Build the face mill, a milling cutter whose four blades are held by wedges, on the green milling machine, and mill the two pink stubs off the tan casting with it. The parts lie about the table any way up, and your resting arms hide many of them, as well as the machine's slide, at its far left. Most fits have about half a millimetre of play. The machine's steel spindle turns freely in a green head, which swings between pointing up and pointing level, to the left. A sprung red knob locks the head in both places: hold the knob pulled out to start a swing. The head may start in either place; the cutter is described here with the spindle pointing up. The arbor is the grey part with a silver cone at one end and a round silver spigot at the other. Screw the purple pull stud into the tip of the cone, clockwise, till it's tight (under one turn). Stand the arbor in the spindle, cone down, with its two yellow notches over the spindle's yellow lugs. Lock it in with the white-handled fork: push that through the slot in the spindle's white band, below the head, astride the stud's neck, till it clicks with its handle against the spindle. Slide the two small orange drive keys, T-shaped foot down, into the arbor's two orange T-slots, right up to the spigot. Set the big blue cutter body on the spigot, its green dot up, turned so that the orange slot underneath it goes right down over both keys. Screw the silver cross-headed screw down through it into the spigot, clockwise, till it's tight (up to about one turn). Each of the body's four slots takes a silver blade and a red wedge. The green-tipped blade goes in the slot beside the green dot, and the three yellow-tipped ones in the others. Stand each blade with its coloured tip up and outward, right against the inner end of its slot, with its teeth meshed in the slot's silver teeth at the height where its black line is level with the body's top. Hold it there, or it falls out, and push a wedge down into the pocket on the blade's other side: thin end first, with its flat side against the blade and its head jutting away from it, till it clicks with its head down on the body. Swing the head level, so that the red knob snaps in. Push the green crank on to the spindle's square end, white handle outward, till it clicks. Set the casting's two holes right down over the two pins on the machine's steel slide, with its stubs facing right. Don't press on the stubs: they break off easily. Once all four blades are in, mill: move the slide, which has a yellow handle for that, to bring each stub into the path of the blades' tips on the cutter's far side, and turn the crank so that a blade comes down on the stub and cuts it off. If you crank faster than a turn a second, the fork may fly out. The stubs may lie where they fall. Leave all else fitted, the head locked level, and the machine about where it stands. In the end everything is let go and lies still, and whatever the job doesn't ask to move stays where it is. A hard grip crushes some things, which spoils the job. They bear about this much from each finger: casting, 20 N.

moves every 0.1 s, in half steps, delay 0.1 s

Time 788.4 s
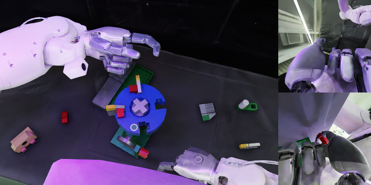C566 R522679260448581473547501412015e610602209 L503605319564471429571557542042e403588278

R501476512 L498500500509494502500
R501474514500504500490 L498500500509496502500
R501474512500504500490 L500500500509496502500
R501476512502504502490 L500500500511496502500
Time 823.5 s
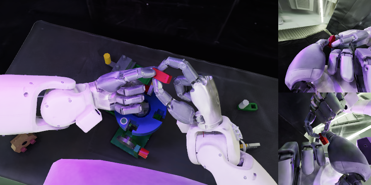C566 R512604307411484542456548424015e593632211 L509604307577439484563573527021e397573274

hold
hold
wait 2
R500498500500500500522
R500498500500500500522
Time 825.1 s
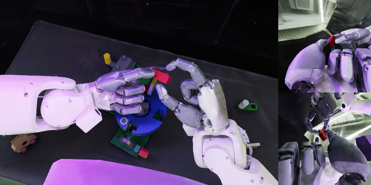C566 R516604304411484542456548424031e595631208 L509604307577439484563573527021e397574274

R523510491499500494500
R520516496495500489500
R520518496495500487500
R521518495495500487500
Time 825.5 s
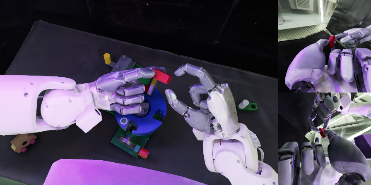C566 R521607303410490542459548423031e599628204 L509604307577439484563573527021e397574274

R521518495493500489500
R518516496494500491500e511490483
R518516496495500489496
R520518496495500487500
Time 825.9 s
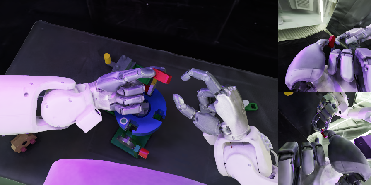C566 R524610302409498542462548421031e602624201 L509604307577439484563573527021e397574274

R521518495495500487500
R521518495495500487500
R520516496495500487500
R518514496495500489500
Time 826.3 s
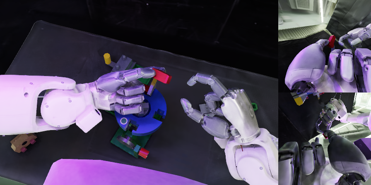C566 R529615301410510542468549419030e605620198 L509604307577439484563573527021e397574274

R520516496496500491500
R520518496495500489500
R520518496493500487500
R521518495493500487500
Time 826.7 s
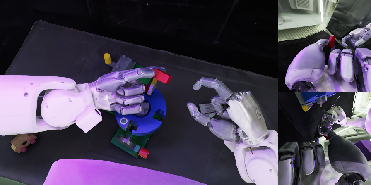C566 R533618300411519541472548417030e607616195 L509604307577439484563573527021e397574274

R521518495495500487500
R518514496495500489500
R518514496496500491500
R520518496495500489500
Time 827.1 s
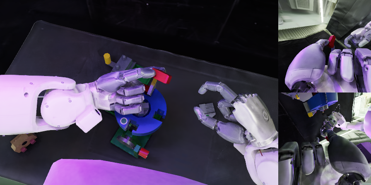C566 R537622299413528540476547415030e609612193 L509604307577439484563573527021e397574274

R520518496495500487500
R520518496495500487500
R521518495495500487500
R520516496495500489500
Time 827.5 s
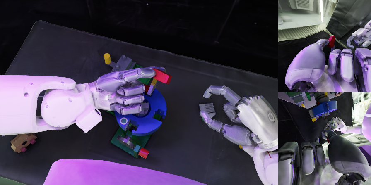C566 R542626298416538538481545413030e611608191 L509604307577439484563573527021e397574274

R518516496493500489500
R520518496493500489500
R521518495495500489500
R520518496495498487500
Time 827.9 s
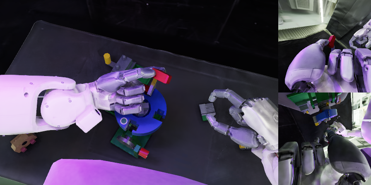C566 R546630297419547537484543411030e612605189 L509604307577439484563573527021e397574274

R520518496495500487500
R518516496495500489500
R518516496495500489500
R520516496495500489500
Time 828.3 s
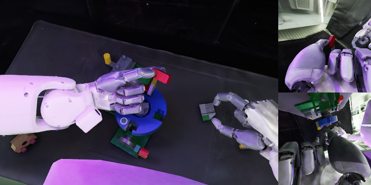C566 R550633296424555534489541409030e612603188 L509604307577439484563573527021e397574274

R521518495493500489500
R520518496493500487500
R520518496495500487500
R518516496495500489500
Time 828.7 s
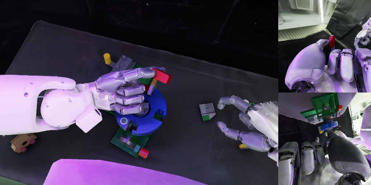C566 R554637295429563532493538408030e613601187 L509604307577439484563573527021e397574274

R518516496495500489500
R520518496495500489500
R521518495495500489500
R521518495495500489500
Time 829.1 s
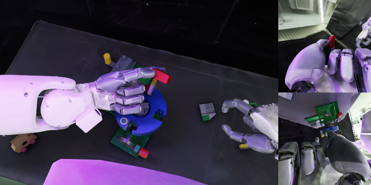C566 R558641294435570529496535406030e613600186 L509604307577439484563573527021e397574274

R520518496493500487500
R518516496493498489500
R518514498495500489500
R520516496495500489500
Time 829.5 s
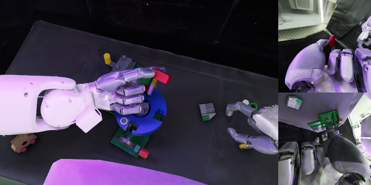C566 R562645293442577525499531405030e613599186 L509604307577439484563573527021e397574274

R520518496495500489500
R520518496495500487500
R521518495495500487500
R520516496495500489500
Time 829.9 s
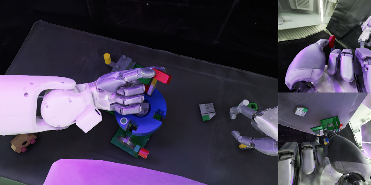C566 R566649292449583522502527404030e613598186 L509604307577439484563573527021e397574274

R518516496493500489500
R520516496493500489500
R520518496495500489500
R520518496495500487500
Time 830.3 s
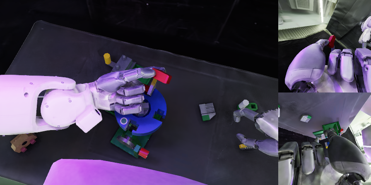C566 R570652291456588519504523403030e613598186 L509604307577439484563573527021e397574274

R520518496495500487500
R518516496496500491500
R518516496496500491500
R518516496495500487500
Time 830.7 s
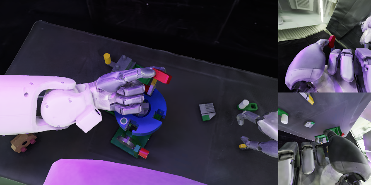C566 R574656290463592516506519402030e613598186 L509604307577439484563573527021e397574274

R520518496493500487500
R520518496493498489500
R520518496495498489500
R516516497495500489500
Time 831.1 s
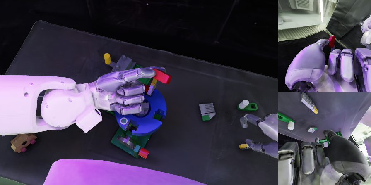C566 R579660289473596511508514401030e613598187 L509604307577439484563573527021e397574274

R516516497495500489500
R518516498495500489500
R520518496495500489500
R520518496495500489500
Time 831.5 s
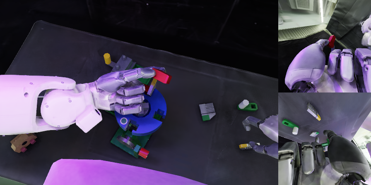C566 R583664288482598507509509401030e613599187 L509604307577439484563573527021e397574274

R518516496495500489500
R516516498496500491500
R510510500497500495500
R506510499497500495500
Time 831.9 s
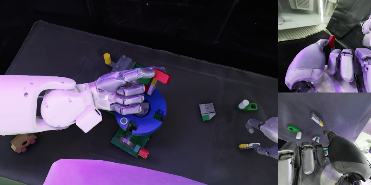C566 R586667287489599504510505401030e613600188 L509604307577439484563573527021e397574274

R508514498
R506514499499500496500
R506514499499500494500
R506512499
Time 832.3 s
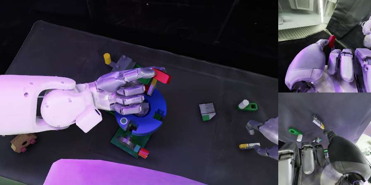C566 R588670287493600502510503401030e613600189 L509604307577439484563573527021e397574274

R504510499497500497500
R504510499
R504508499
R504508499500500498500
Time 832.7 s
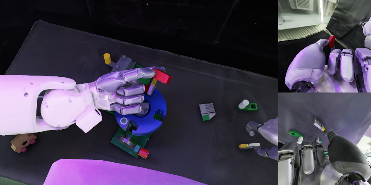C566 R589672286495600501510502401030e613601189 L509604307577439484563573527021e397574274

R502508500
R502506500500500498500
R504506499499498496500
R504506499
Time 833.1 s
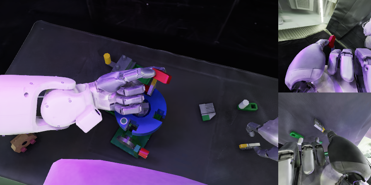C566 R590674286496600501510501401030e613602189 L509604307577439484563573527021e397574274

R502506500
R502506500500500498500
R502506500
R502506500498500498500
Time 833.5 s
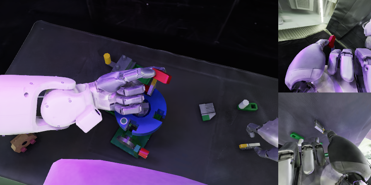C566 R590675286498600500511500401030e612602190 L509604307577439484563573527021e397574274

R502508500
R502506502500500498500
R502504502
hold
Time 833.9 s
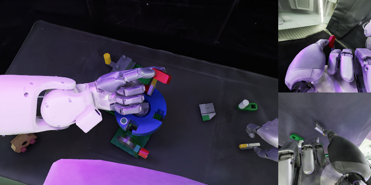C566 R591676286499600499511499401030e612603190 L509604307577439484563573527021e397574274

hold
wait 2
R500508500
R500512498500502498500
R500512498
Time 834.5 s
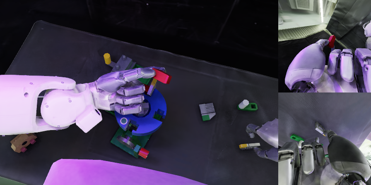C566 R591677286500600499510499401030e612603190 L509604307577439484563573527021e397574274

R500512498
R500512498500502498500
R500508500
R498508500
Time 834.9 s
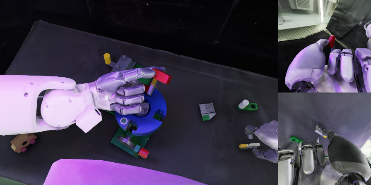C566 R591680286501600499509499400030e612604191 L509604307577439484563573527020e397574274

R500508500
R500508500
R500508500
R500508500
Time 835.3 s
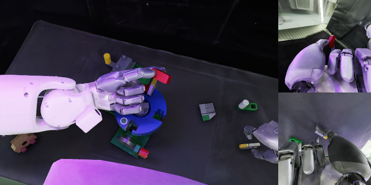C566 R591681286501600499509498400030e612605191 L509604307577439484563573527020e397574274

R500506500
R500506500
R500508500
R500506500e503490505
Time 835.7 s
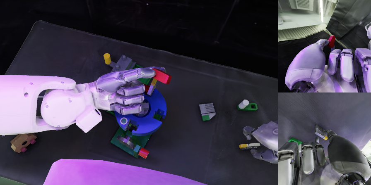C566 R591683286501600499509498400030e612605191 L509604307577439484563573527020e397574274

R500504500e503490505
R502502502
R500508500
R500506500
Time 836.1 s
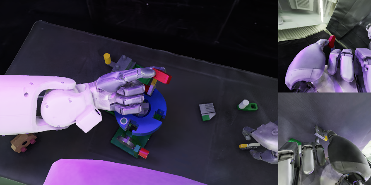C566 R591684286501600499509498400030e612604192 L509604307577439484563573527020e397574274

R500502500500500500472
R500500500500500500472
hold
hold
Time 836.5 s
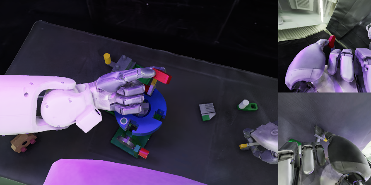C566 R591685286501600499509498400006e612604192 L509604307577439484563573527020e397574274

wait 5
R498488500501500504497 L500502500505502503490
R494476501501502506497 L500504500508502506490
R494472501 L502504500508502506490
R496472499501502504497 L502504498510502506490
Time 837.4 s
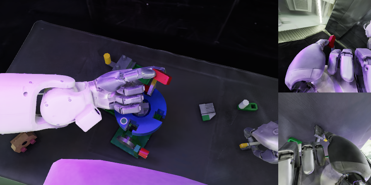C566 R590682286498600499508499400006e612604192 L509605307579441482562573528020e397573274

R496472501501502506497 L500506498510502506490
R494474501501502506497 L500506500509502504490
R494474501 L502504500509502504490
R488478501502502510497 L502506500512504508490
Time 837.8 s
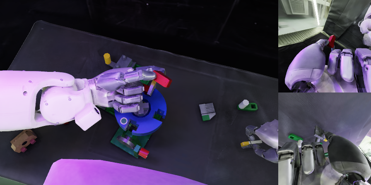C566 R589676286495600500507500400006e613601190 L509606306581446476559574533020e397572274

R480482500504504518497 L502508500514504509490
R480484500504506518497 L502508500514502509490
R480484500503506516497 L502508498514504509490
R486488501502504510497 L500504500510504506490
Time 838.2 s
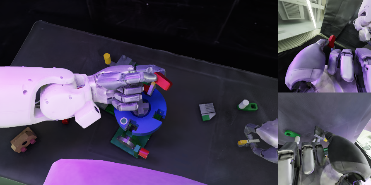C566 R585672286483599502503503400006e613600188 L510607306583454468555574539020e398571274

R486490501503504512497 L500506500512502506490e495504497
R480488500502504518497 L502508498516504509490e498502498
R478488501502504520497 L502510500517504511490
R478490501504506518497 L502508500514502509490
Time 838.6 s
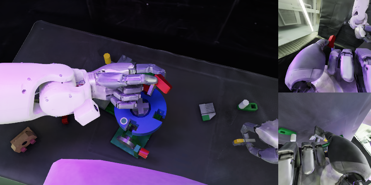C566 R580670286472596505500505400006e613599187 L510609306584463461552572545020e397571274

R478490501503506516497 L502508498514504509490
R478488501504506518497 L502508498517504511490
R476488501504506520497 L502508500517504511490
R478488501504504518497 L502508500514504509490
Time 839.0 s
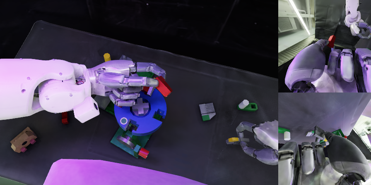C566 R575667286459591509495507400006e613599186 L510610305586474455548570552020e398569274

R478488501504504518497 L502508500514504509490
R478488501502506518497 L502508498517504511490
R478488501502506518497 L502508498517504511490
R478490501504506518497 L502508500516504509490
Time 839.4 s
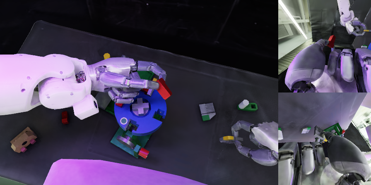C566 R571665286449585512490508401006e613599186 L511612305586485451545567558020e399568274

R478490501504504518497 L502508500516504509490
R476488501504504518497 L502508498516504509490
R475488499504506520497 L502508500517504511490
R477490499502506518497 L502508500514502509490
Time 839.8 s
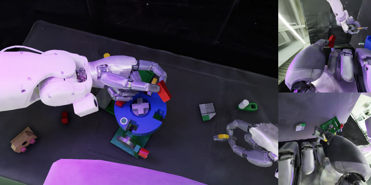C566 R565662287437576518484510402006e613599186 L511613305584499446543562566020e400565274

R478490501502504518497 L502508500514502509490
R476488501504506520497 L503508497517504511490
R475488499504506518497 L503508497517504511490
R475490499502504516497 L502508498516504509490
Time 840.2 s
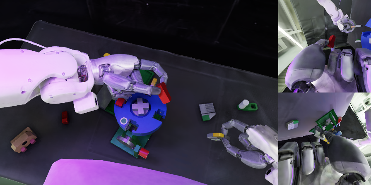C566 R560660287428566522479509403006e613600185 L512615305583512445540557572020e401563274

R476490501504504518497 L502508500516504509490
R476488501504506520497 L502508500516504509490
R475488499502506520497 L502508498517504511490
R476490501504504518497 L502508498514504509490
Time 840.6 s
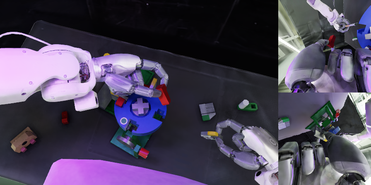C566 R555657287421555527473508404006e612602186 L512617304580524445538550577020e402561274

R476490501504504518497 L502506500514504509490
R475488499502506520497 L502508500517504511490
R475488499504506520497 L502508498517504511490
R478488501504504518497 L502508498514504509490
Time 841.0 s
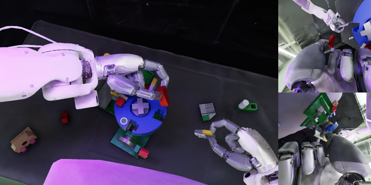C566 R550655287415542531469507405006e611605186 L512618304576537446537544582020e403558274

R476488501502504518497 L502508500516504509490
R474488502504506518497 L502508500516504509490
R475488499504506518497 L503508497516504509490
R477490499502504518497 L502508498516504509490
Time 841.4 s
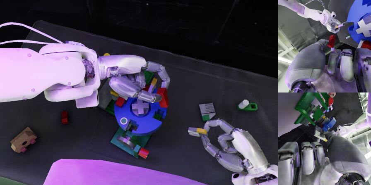C566 R545652287411530536464504407006e610608187 L513620303571548449537536585020e405556274

R476490501504504518497 L502508498514504509490
R474488502504506520497 L502508500515504511490
R474488502502506520497 L502508500517504511490
R476488501504506518498 L502508498516504509490
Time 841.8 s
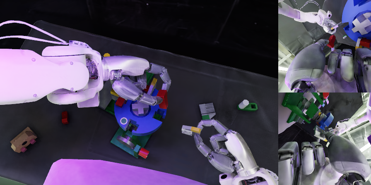C566 R540650287410516540460501408006e609613188 L513622303565559453538529588020e407553274

R476490503503504514498 L502506498514502507490
R475492506502502510498 L502504500512502506490
R473494506502502510498 L502504500512502506490
R475494506502502510498 L502506500510502506490
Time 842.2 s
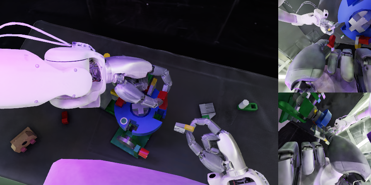C566 R534648288410506542457499409006e606618189 L514623303561567458538521590020e408551273

R479494507502504508498 L502506500510502506490
R483496506502504508498 L500504500508502506490
R482496504499502506498 L500502500507502505490e500502500
R490498502 L500502500e496506501
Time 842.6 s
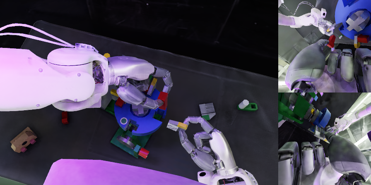C566 R530647289410501544456497410006e604622190 L514624302557572462539517590020e410549273

Re492512492 L502508498512502508490
Re492512492 L503512497521506512490
L503510497519506512490
L502510500512502508490
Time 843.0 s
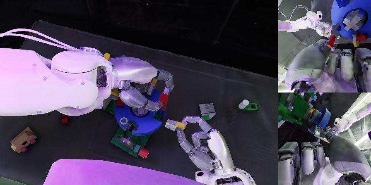C566 R529647290411500545455497411006e603623189 L514625302551580468541510591020e412548273

L500510500507502503490
L500510500505502503490
L500510500
L500510500502500502490
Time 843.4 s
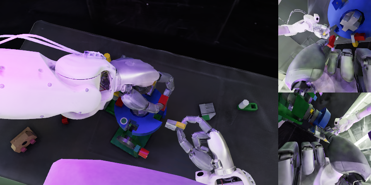C566 R529647290411500545455497411006e603623189 L515627302548583472542507591020e414546274

L500508500504500501490
L500506500
L500506500503500503490
Re494510493 L500508500
